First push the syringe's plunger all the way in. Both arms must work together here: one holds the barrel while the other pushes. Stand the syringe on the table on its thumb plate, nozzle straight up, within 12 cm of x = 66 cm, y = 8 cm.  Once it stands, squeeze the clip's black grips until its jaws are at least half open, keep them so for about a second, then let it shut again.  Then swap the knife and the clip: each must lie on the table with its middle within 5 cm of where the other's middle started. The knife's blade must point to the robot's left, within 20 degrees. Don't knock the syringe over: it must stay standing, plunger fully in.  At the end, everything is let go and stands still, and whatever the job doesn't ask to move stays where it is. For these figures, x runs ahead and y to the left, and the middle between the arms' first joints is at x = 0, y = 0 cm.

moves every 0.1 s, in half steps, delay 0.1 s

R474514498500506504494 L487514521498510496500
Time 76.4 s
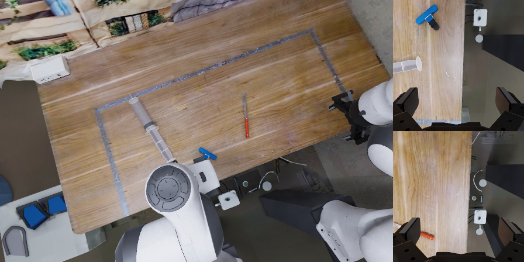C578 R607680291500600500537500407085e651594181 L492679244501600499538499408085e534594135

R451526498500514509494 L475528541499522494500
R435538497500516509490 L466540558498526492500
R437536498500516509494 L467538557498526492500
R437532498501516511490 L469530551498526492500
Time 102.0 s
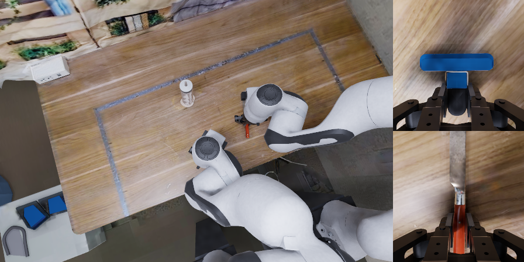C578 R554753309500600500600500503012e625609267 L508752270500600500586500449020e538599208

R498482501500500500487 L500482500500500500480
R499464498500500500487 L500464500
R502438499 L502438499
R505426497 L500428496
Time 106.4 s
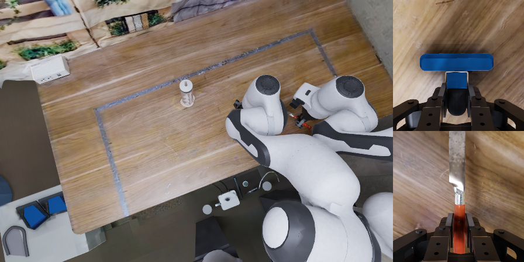C578 R602737309500600500563500577012e639591239 L552750316500600500586500449020e557618221

L502510504
L501504502
hold
hold
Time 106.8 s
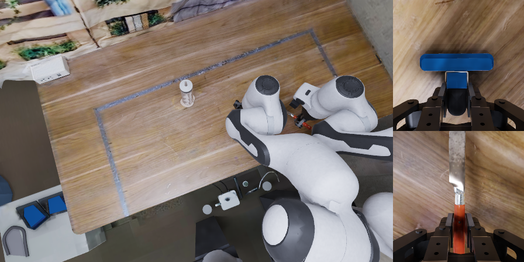C578 R602737309500600500563500577012e639591239 L552752316500600500586500449020e558619222

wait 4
L500500500500500500522
L500498500500500500522
L500498500500500500522
L500498500500500500514
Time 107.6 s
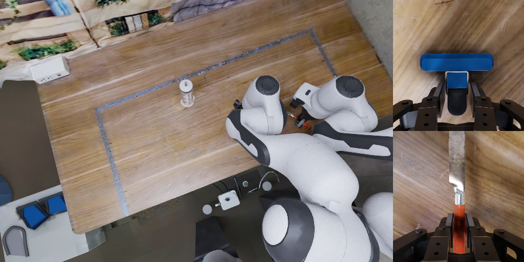C578 R602737309500600500563500577012e639591239 L552752316500600500586500449032e557619222

L499468498500500500505
L495438496
L493434492
L477460479
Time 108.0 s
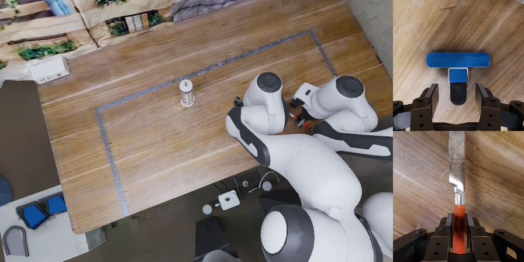C578 R602737309500600500563500577012e639591239 L552746317500600501586500449042e556616220

L463484470
L450490459
L446488457
R475502488500490500490 L443496454
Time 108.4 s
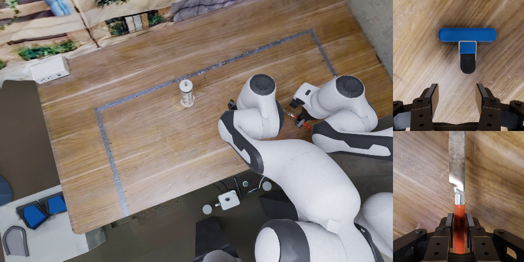C578 R602737309500600500563500577012e639591239 L544740311500600500586500449042e551609215

R450506480500480500490 L444502456
R435506474500478500490 L445498458
R440506478500480500490 L445496458
R445506480500480500490 L444496456
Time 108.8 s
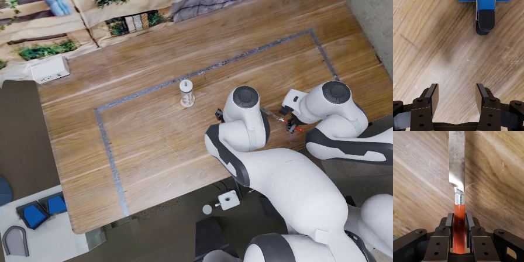C578 R591738305500600500552500585012e638592241 L532740302500600500586500449042e546604211

R442506477500480500490 L445496458
R442504477502480499490 L446496457
R443504479502480499490 L445496458
R440506478500480500490 L444498456
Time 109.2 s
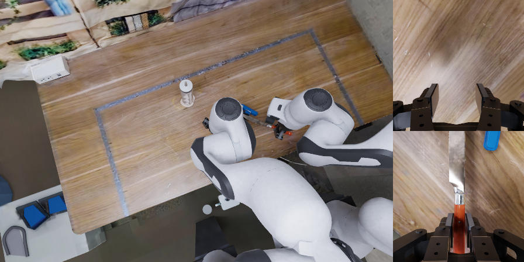C578 R581739300500600500540500592012e638593244 L522739294500600500586500449042e540600208

R440508478500480500490 L444498456
R442506482500480500490 L446496457
R443504479502480499490 L446496457
R441504480502480499490 L445496458
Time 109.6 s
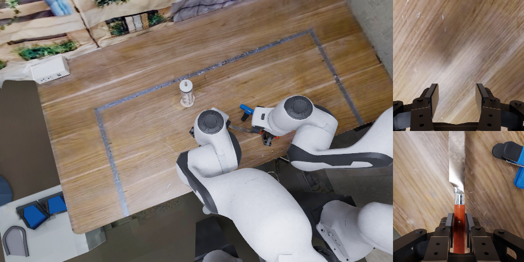C578 R566740295500600500523500597012e635596251 L509738285500600500586500449042e533596204

R440506478502480499490 L444498456
R440506478500480500490 L445498458
R441506480500480500490 L446498457
R441506480500480500490 L445498458
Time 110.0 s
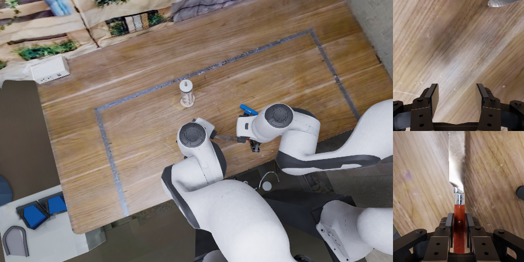C578 R554741289500600500507500600012e631599256 L497738276500600500586500449042e527594200

R439506481500480500490 L447496458
R439506481500480500490 L451496461
R439506481502480499490 L455498463
R440506478502478499490 L459500468
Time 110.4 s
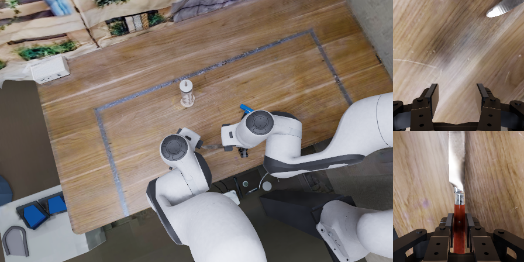C578 R543742285500600499493501600012e627603261 L487737269500600500586500449042e522592196

R440506478503478501490 L463500470
R443514484501480502490 L470498475
R446522484500480500490 L473498476
R448530485500482500490 L478498480
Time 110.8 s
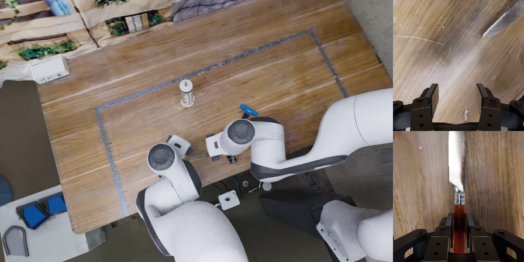C578 R529745280500600500475500597012e619609265 L478737262500600500586500449042e518591193

R451530486501482502490 L481500483
R466526492501488502490 L483500486
R479522495500494500490 L484500488
R490512503502498499526 L491500491
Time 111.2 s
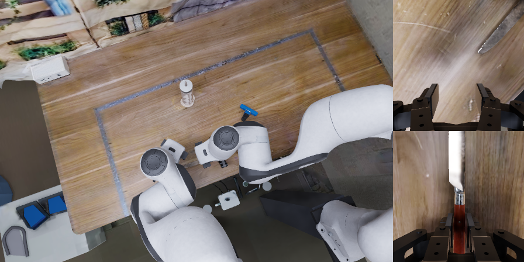C578 R521751276500600499465501594012e612616270 L474737259500600500586500449042e516591192

R495504503503498501526 L500500496
R496498502501500502525
R499498503501500502517
R498472501501500502508
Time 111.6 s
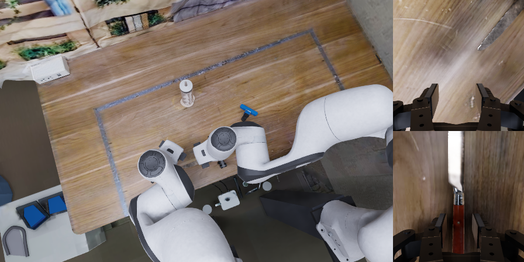C578 R520753277501600500464501593034e611616270 L473737259500600500586500449042e515590191

R498450501
R502454499
R504464498
R502472495
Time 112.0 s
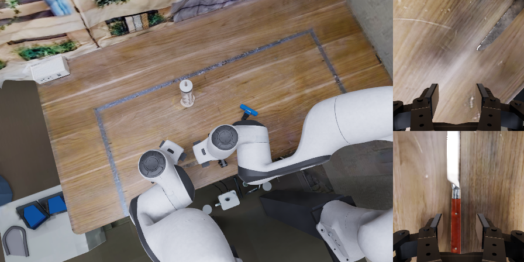C578 R520746277500600501464500593038e613612267 L474737259500600500586500449042e515590191

R500464500
R503466501
R501476497
R502480499
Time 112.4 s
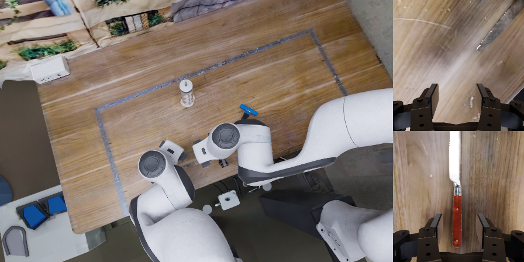C578 R520740277500600500464500593038e615610265 L474737259500600500586500449042e515590191

R503480501
R502480499
R501482497
R502484499
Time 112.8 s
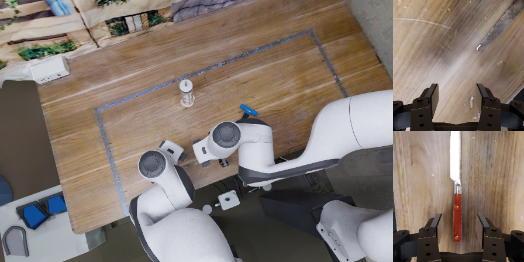C578 R520737277500600500464500593038e617608264 L474737259500600500586500449042e515590191

R502490499
R502494499
hold
R500496500
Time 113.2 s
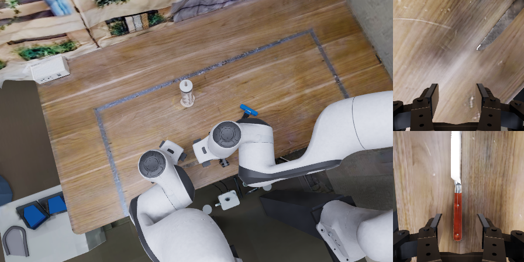C578 R520736277500600500464500593038e617607263 L474737259500600500586500449042e515590191

R500496500
R500496500
hold
hold
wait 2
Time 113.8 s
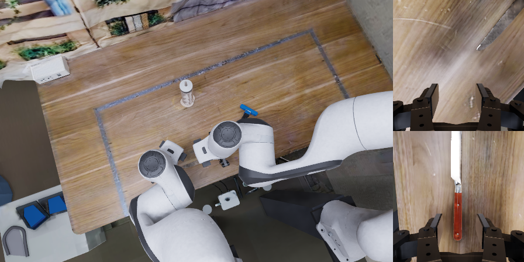C578 R520735277500600500464500593038e617607263 L474737259500600500586500449042e515590191

hold
hold
hold
hold
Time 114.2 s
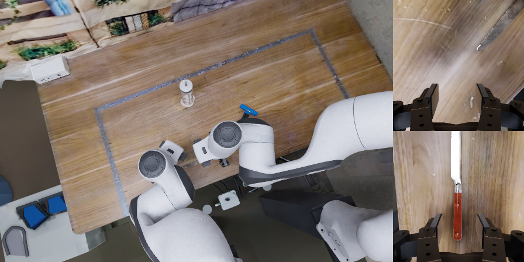C578 R520735277500600500464500593038e617607263 L474737259500600500586500449042e515590191

hold
hold
hold
hold
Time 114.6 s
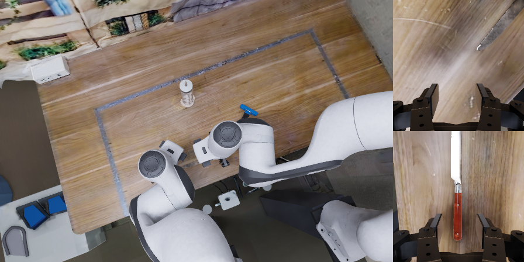C578 R520735277500600500464500593038e617607263 L474737259500600500586500449042e515590191

hold
hold
hold
hold
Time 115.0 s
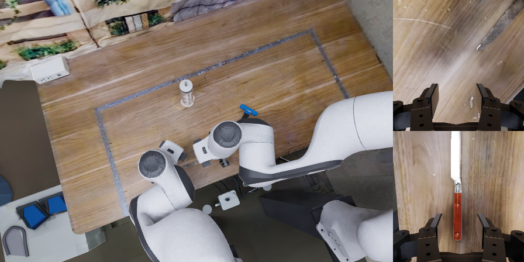C578 R520735277500600500464500593038e617607263 L474737259500600500586500449042e515590191

done
